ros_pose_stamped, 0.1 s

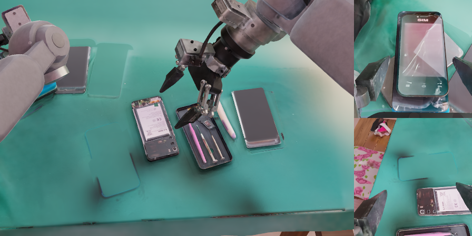R 605 34 167, -19 65 -74, 96 28 0, 88. L 813 359 76, 57 37 -73, 55 -84 0, 79. Camera 103 45 853, 57 -3 -82, -5 -100 0
right_pose: {position: {x: 0.6047, y: 0.0338, z: 0.1672}, orientation: {x: -0.558, y: -0.747, z: -0.217, w: 0.288}}
right_gripper: {position: 0.0880}
left_pose: {position: {x: 0.8132, y: 0.3589, z: 0.0765}, orientation: {x: -0.893, y: -0.265, z: -0.350, w: 0.105}}
left_gripper: {position: 0.0791}

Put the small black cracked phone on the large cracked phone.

right_pose: {position: {x: 0.6047, y: 0.0336, z: 0.1671}, orientation: {x: -0.558, y: -0.748, z: -0.217, w: 0.287}}
right_gripper: {position: 0.0882}
left_pose: {position: {x: 0.8119, y: 0.3450, z: 0.1122}, orientation: {x: -0.891, y: -0.264, z: -0.354, w: 0.104}}
left_gripper: {position: 0.0848}
